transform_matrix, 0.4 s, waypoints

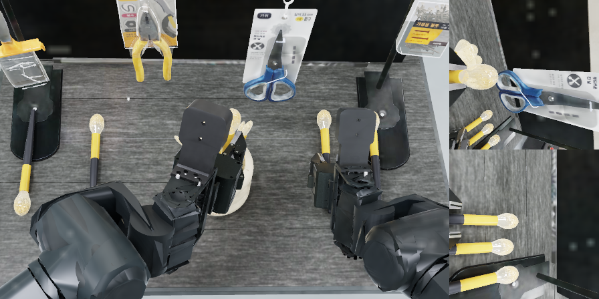R 586 -149 21, 71 1 -70, 1 -100 0, 25. L 544 17 160, 82 -29 -50, -33 -95 1, 13. Camera 153 29 875, 47 -1 -88, 3 -100 3
right matrix: 0.705 0.012 0.709 0.586 0.008 -1.000 0.009 -0.149 0.709 -0.001 -0.705 0.021; gripper: 0.025
left matrix: 0.473 -0.325 0.819 0.544 -0.152 -0.946 -0.288 0.017 0.868 0.012 -0.497 0.160; gripper: 0.013

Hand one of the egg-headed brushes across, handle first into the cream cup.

right matrix: 0.704 0.013 0.710 0.587 0.008 -1.000 0.009 -0.148 0.710 -0.001 -0.704 0.019; gripper: 0.000
left matrix: 0.482 -0.324 0.814 0.542 -0.152 -0.946 -0.287 0.015 0.863 0.014 -0.506 0.154; gripper: 0.037
